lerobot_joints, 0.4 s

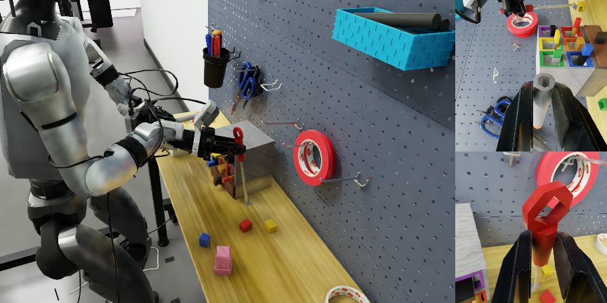R joints -26 -9 37 -5 19 22 -60, 346 -79 186, 96 -23 -18, -20 -96 19, 16. L joints -11 66 -54 15 53 -16 61, 218 144 150, 67 -74 0, -1 -1 -100, 15. Camera 162 -711 605, 20 81 -55, 97 -24 0
{"right_j1.pos": -25.6, "right_j2.pos": -8.7, "right_j3.pos": 37.4, "right_j4.pos": -5.3, "right_j5.pos": 19.1, "right_j6.pos": 22.0, "right_j7.pos": -60.1, "right_grip.pos": 20, "left_j1.pos": -11.1, "left_j2.pos": 65.6, "left_j3.pos": -54.0, "left_j4.pos": 14.6, "left_j5.pos": 53.3, "left_j6.pos": -16.3, "left_j7.pos": 61.4, "left_grip.pos": 18}

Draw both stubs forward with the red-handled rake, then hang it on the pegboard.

{"right_j1.pos": -35.0, "right_j2.pos": 4.5, "right_j3.pos": 25.6, "right_j4.pos": -4.3, "right_j5.pos": 27.6, "right_j6.pos": 32.3, "right_j7.pos": -72.1, "right_grip.pos": 0, "left_j1.pos": -11.1, "left_j2.pos": 65.6, "left_j3.pos": -54.0, "left_j4.pos": 14.6, "left_j5.pos": 53.3, "left_j6.pos": -16.3, "left_j7.pos": 61.4, "left_grip.pos": 0}
